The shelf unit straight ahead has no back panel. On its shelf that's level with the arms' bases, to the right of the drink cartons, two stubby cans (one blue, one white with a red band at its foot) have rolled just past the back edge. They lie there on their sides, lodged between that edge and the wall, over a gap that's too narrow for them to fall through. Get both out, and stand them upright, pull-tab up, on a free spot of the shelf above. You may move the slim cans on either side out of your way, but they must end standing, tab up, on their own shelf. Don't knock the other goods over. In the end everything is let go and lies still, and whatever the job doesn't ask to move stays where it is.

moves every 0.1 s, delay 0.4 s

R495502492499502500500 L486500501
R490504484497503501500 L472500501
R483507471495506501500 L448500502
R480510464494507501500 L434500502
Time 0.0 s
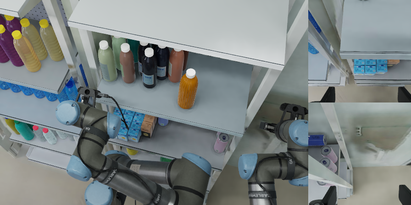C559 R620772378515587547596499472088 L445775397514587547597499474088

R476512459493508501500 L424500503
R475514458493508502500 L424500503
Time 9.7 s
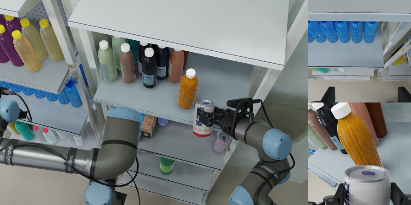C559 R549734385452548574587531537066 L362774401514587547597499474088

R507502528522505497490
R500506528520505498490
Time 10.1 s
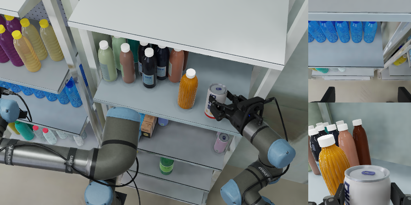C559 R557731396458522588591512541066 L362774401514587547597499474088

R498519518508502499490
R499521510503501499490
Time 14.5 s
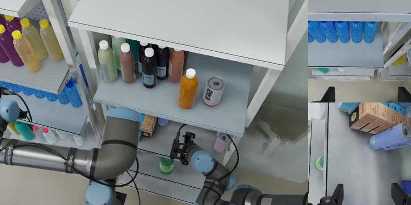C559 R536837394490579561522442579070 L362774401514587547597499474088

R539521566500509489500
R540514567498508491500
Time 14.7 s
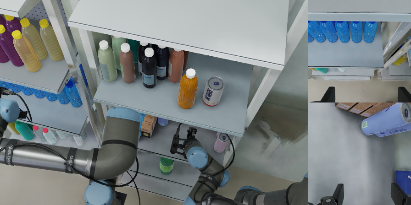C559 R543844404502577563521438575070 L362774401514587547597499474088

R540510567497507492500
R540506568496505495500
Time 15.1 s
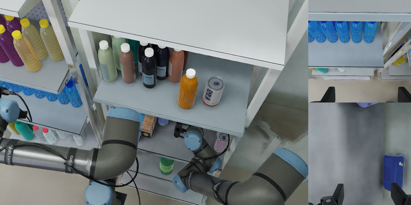C559 R557852428521576562520435573070 L362774401514587547597499474088

R526514545496502498500
R515517526
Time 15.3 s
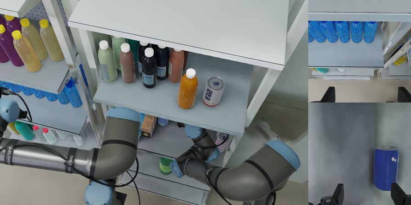C559 R564853441526576559520436574070 L362774401514587547597499474088

R509517517
R503510506
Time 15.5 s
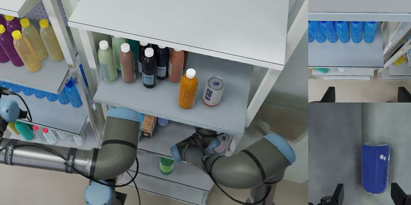C559 R571854452529578556521438575070 L362774401514587547597499474088

R502504503
hold
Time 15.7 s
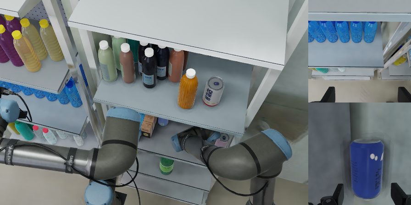C559 R575857458530578554520439577070 L362774401514587547597499474088

hold
R501505505
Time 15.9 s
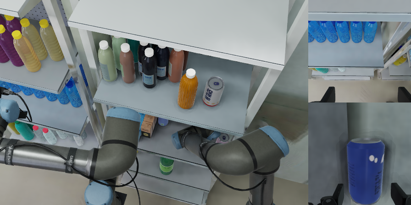C559 R576860460530578554520439577070 L362774401514587547597499474088

R502511509
R504517512
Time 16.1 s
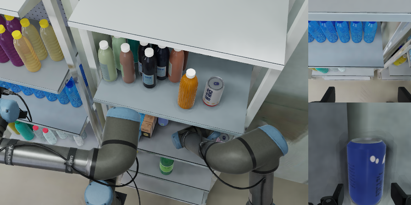C559 R576860460530578554521439577070 L362774401514587547597499474088

R506518512
R505515510
R504511508
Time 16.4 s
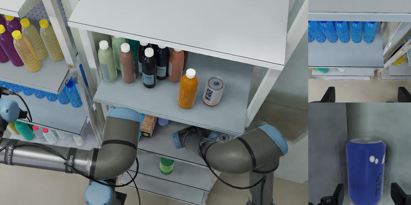C559 R576862461530578555521439576070 L362774401514587547597499474088

R502506504
R502504503
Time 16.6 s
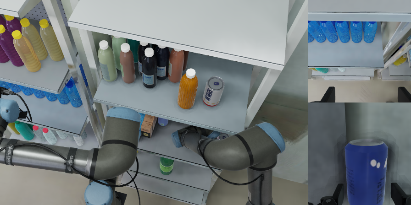C559 R577865463530578555521439576070 L362774401514587547597499474088

R500502501500500500460
R500501500500500500460
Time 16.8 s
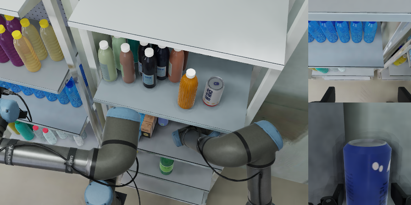C559 R578867465530578555521439577070 L362774401514587547597499474088

R499500499500500500460
R500499500501500500460
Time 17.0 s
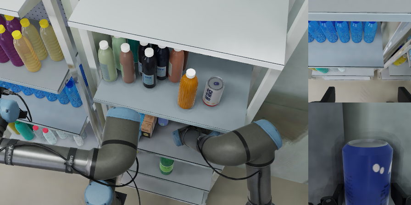C559 R578868465530578555521439577070 L362774401514587547597499474088

R500500500500500500460
R500500500500500500460
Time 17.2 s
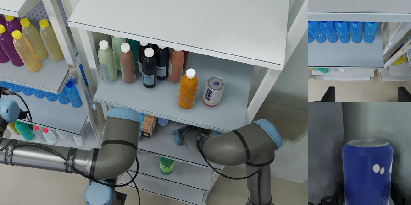C559 R578868465530578554521439577064 L362774401514587547597499474088

hold
hold
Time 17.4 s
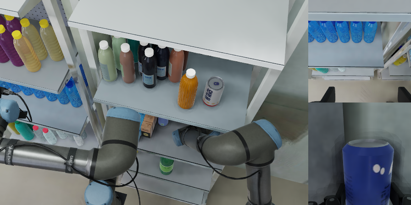C559 R578868465530578555521439576064 L362774401514587547597499474088

hold
R497494496
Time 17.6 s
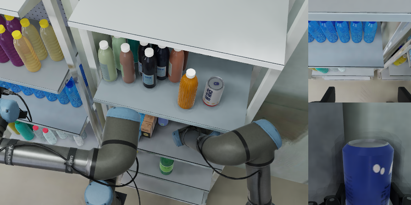C559 R578868465530578555521439576064 L362774401514587547597499474088

R495489492
R491475483
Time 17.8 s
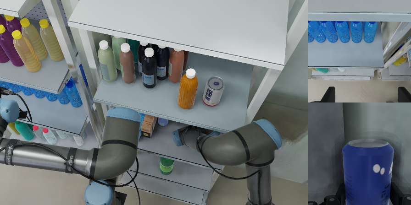C559 R578868465530578555521439576064 L362774401514587547597499474088

R489466478
R476462463504494500490
R465466452507487499490
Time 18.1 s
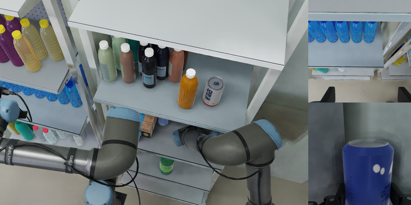C559 R577866464530578554521439577064 L362774401514587547597499474088

R458472442509477498490
R459475441510473498490
